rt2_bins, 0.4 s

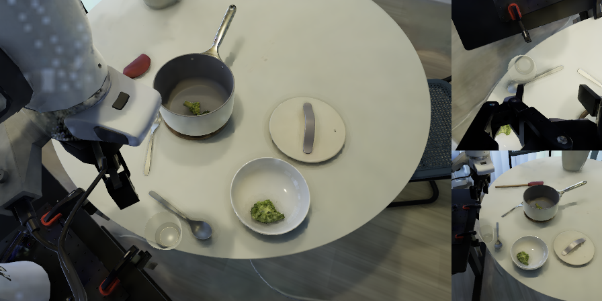R 292 -88 243, -10 -4 -99, 34 94 -7, 68. Camera 273 -321 671, 35 30 -89, 65 -76 0

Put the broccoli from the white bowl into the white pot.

0 152 105 110 123 125 120 47
